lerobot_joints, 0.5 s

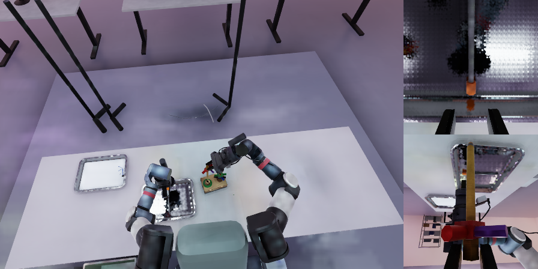R joints -66 -52 32 -90 -107 71 31, 388 -30 308, -10 78 -62, -99 -13 0, 17. L joints -45 34 -17 -81 36 94 -117, 385 245 70, 0 0 -100, -6 100 0, 31. Camera -94 23 1422, 53 -3 -85, -9 -100 -2
{"right_j1.pos": -65.6, "right_j2.pos": -52.3, "right_j3.pos": 32.1, "right_j4.pos": -90.3, "right_j5.pos": -107.5, "right_j6.pos": 70.9, "right_j7.pos": 31.0, "right_grip.pos": 37, "left_j1.pos": -45.4, "left_j2.pos": 34.2, "left_j3.pos": -16.5, "left_j4.pos": -81.0, "left_j5.pos": 36.1, "left_j6.pos": 93.6, "left_j7.pos": -117.1, "left_grip.pos": 69}

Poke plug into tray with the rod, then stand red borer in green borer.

{"right_j1.pos": -65.6, "right_j2.pos": -52.3, "right_j3.pos": 32.1, "right_j4.pos": -90.2, "right_j5.pos": -107.5, "right_j6.pos": 70.9, "right_j7.pos": 31.0, "right_grip.pos": 0, "left_j1.pos": -45.8, "left_j2.pos": 33.9, "left_j3.pos": -16.7, "left_j4.pos": -79.9, "left_j5.pos": 35.9, "left_j6.pos": 93.1, "left_j7.pos": -116.9, "left_grip.pos": 68}
